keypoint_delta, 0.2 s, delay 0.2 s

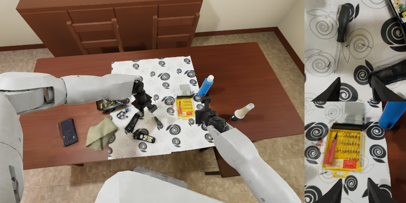R 265 779 323, -7 77 64, 99 0 11, 34. L -39 822 356, 19 96 -21, -70 -2 -72, 42. Base. Head 17 63. Camera 920, 0 89 45, 100 0 0

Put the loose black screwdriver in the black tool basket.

R500500500500500500500500500 L576524460485500497508497484 B500500500
